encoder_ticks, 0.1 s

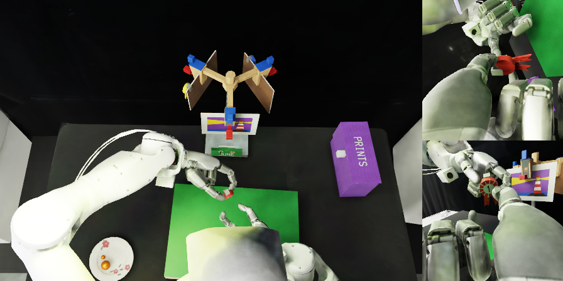R joints -7 -32 64 125 26 -25 -25, 337 -2 223, 66 56 50, 22 -78 59, 46, tips -52 -70 200, -47 -123 200, -22 -77 99, -1 -79 92, 17 -86 81. L joints 107 -42 -27 88 -43 35 15, 381 17 244, -72 -53 -44, 69 -50 -52, 32, tips -46 78 196, -46 120 198, -20 76 100, 0 77 94, 19 84 83. Camera 49 44 1232, 45 1 -90, 2 -100 -1
1973,1686,2775,3475,2345,1760,1760,46,-52,-70,200,-47,-123,200,-22,-77,99,-1,-79,92,17,-86,81,3266,1575,1738,3044,1563,2443,2213,32,-46,78,196,-46,120,198,-20,76,100,0,77,94,19,84,83

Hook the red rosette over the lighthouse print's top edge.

1994,1707,2778,3465,2338,1737,1749,48,-51,-71,200,-47,-122,200,-22,-77,99,-1,-79,92,17,-86,81,3266,1575,1738,3044,1563,2443,2213,19,-47,78,197,-46,120,198,-20,76,100,0,78,94,19,84,83
